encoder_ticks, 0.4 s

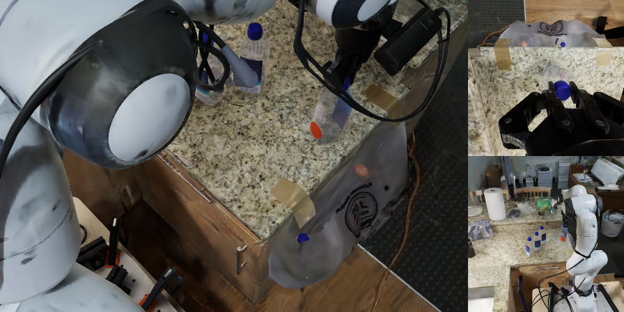R joints 16 14 -17 -112 4 124 -91, 601 0 173, 0 -1 -100, -100 0 0, 32. Camera 63 -240 854, 36 35 -86, 70 -72 0
2228,2203,1859,776,2095,3464,1010,32

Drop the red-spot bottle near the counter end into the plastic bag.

2201,2169,1846,872,2107,3331,970,0
